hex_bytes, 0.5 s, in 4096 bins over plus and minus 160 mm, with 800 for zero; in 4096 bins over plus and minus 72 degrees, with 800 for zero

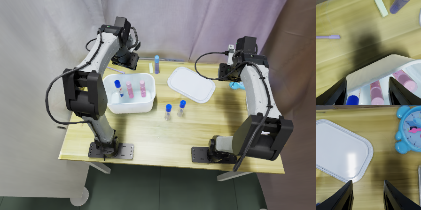R 307 638 486, 4 88 48, 100 0 -9, 41. L -123 657 551, 11 96 26, 93 0 -38, 53. Camera 833, 1 88 47, 100 -2 0

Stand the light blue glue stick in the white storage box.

800800800800800800943CB8987AF36FA814AE972C
